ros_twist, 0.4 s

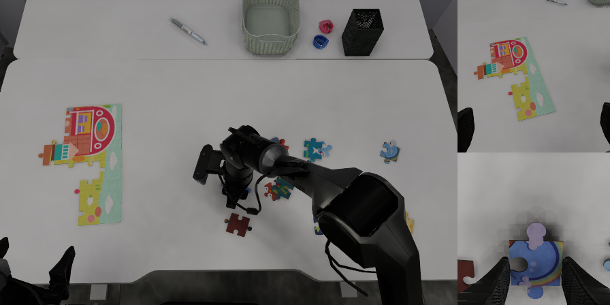R 302 -23 26, 1 1 -100, 97 -23 1, 40. L 101 297 246, 85 -7 -53, -9 -100 -2, 100. Camera -5 0 863, 42 0 -91, 3 -100 2

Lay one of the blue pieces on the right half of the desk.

right_twist: {linear: {x: 0.245, y: 0.006, z: 0.057}, angular: {x: 0.21, y: -0.53, z: -1.14}}
right_gripper: {position: 0.030}
left_twist: {linear: {x: 0.000, y: 0.000, z: 0.000}, angular: {x: 0.00, y: 0.00, z: 0.00}}
left_gripper: {position: 0.100}
